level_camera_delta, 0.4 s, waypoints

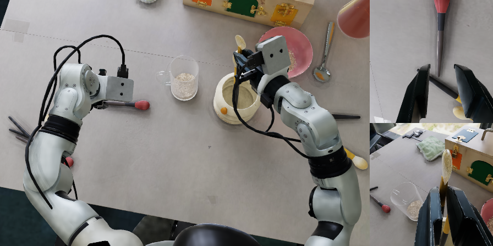R 107 690 317, -51 39 77, 86 16 49, 6. L -181 837 277, 13 99 12, -6 13 -99, 28. Camera 908, 0 97 25, 100 0 0

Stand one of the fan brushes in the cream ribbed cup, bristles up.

R501552489500500500494 L501549506500499498499
